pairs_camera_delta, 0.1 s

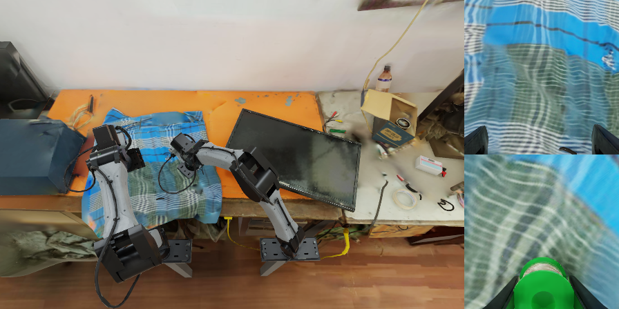R -182 63 1034, -30 30 91, 63 -66 42, 33. L -364 33 851, -22 8 97, 91 -34 23, 72. Camera 940, 2 -53 -85

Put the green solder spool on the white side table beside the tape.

R: position x=+1 y=-7 z=-11 grip=-6 | L: position x=+0 y=+0 z=+0 rotation rx=+0.0 ry=-0.1 rz=-0.1 grip=+1
